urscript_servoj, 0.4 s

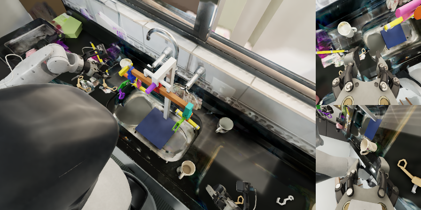R joints -91 28 51 -104 34 -57 17, 305 -334 127, 28 82 -49, 42 -57 -71, 50. L joints 105 -19 -122 -119 9 -7 -63, 416 368 204, 58 -28 -77, -43 -91 0, 42. Camera 149 -174 931, 35 28 -89, 62 -78 0
servoj([-1.5900, 0.4853, 0.8934, -1.8190, 0.5906, -0.9894, 0.2904]) # right
rq_move(149) # right
servoj([1.8348, -0.3258, -2.1369, -2.0755, 0.1552, -0.1213, -1.1028]) # left
rq_move(167) # left

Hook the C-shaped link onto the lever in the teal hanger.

servoj([-1.4558, 0.4054, 0.8553, -1.6847, 0.5197, -0.9995, 0.4375]) # right
rq_move(148) # right
